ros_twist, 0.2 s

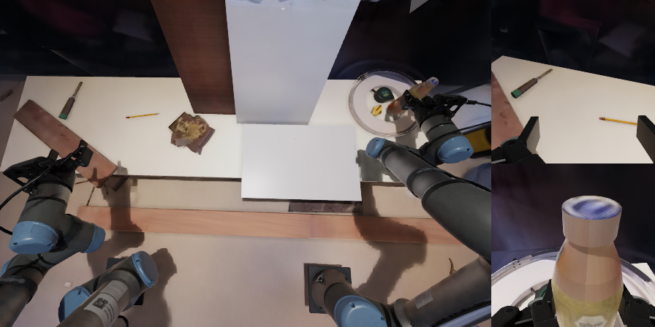R 758 -719 131, 91 -7 -42, -7 -100 0, 54. L 473 488 263, 84 32 -43, 36 -93 0, 87. Camera 310 -87 842, 21 3 -98, 3 -100 -2

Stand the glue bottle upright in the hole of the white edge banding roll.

right_twist: {linear: {x: 0.002, y: 0.001, z: -0.043}, angular: {x: 0.00, y: 0.00, z: 0.00}}
right_gripper: {position: 0.014}
left_twist: {linear: {x: 0.000, y: 0.000, z: 0.000}, angular: {x: 0.00, y: 0.00, z: 0.00}}
left_gripper: {position: 0.087}
